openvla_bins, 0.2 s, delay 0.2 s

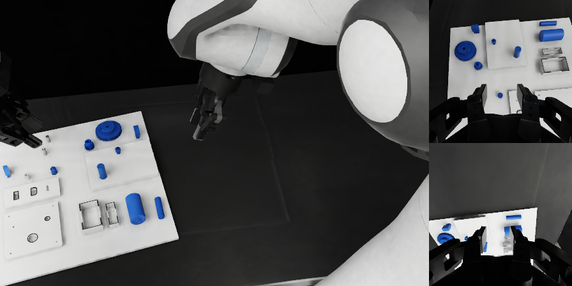R -29 -36 925, -34 68 65, 17 72 -67, 34. L -369 -22 980, 49 49 72, 21 73 -65, 43. Camera 858, 0 -67 -74

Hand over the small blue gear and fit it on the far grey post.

116 129 137 128 125 130 101 125 127 143 129 133 123 127
